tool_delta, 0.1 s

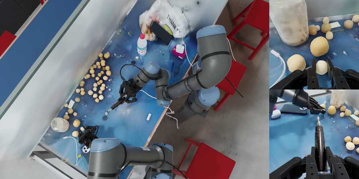R -102 1270 274, -60 64 -48, -62 0 79, 24. L -358 1383 117, -60 57 55, 67 0 74, 23. Camera 1413, -2 96 26, 100 2 0

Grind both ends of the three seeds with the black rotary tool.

R500500500500500500476 L498500502500500500477
